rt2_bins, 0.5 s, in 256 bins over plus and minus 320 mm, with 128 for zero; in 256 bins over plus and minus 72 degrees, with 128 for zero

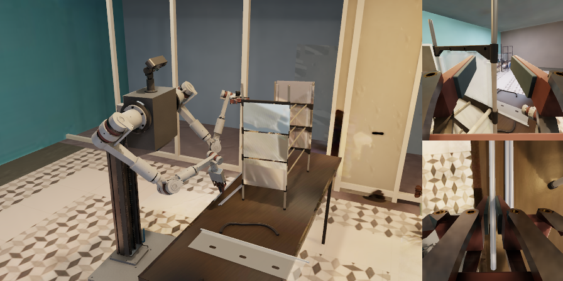R 315 240 54, 8 44 -90, 99 -17 0, 8. L 402 310 599, 42 -90 14, -90 -43 -5, 50. Camera 944 -1679 1114, -32 88 -34, 94 34 0

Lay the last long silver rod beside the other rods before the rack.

0 129 130 120 128 127 123 255 128 128 128 128 128 128 91
